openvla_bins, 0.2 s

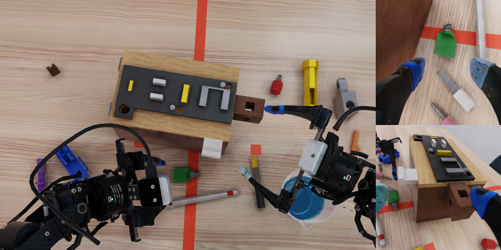R 102 22 688, -88 -40 25, 42 -90 7, 95. L -41 97 778, 67 -11 74, 15 99 1, 53. Camera 819, 0 -24 -97

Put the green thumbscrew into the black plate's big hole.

128 128 128 128 128 128 254 138 125 136 128 127 127 129
